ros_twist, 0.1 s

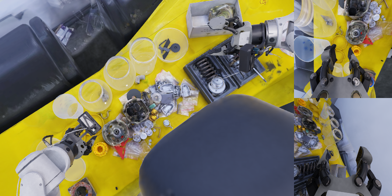R 348 -282 282, 53 81 -24, 65 -21 73, 86. L 331 184 119, 22 -48 -85, -97 -19 -14, 34. Camera 198 37 979, 15 -10 -98, -55 -84 0

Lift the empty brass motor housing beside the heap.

right_twist: {linear: {x: 0.001, y: 0.038, z: -0.011}, angular: {x: -0.13, y: -0.24, z: 0.22}}
right_gripper: {position: 0.083}
left_twist: {linear: {x: -0.010, y: -0.075, z: -0.036}, angular: {x: 0.05, y: 0.08, z: -0.32}}
left_gripper: {position: 0.031}
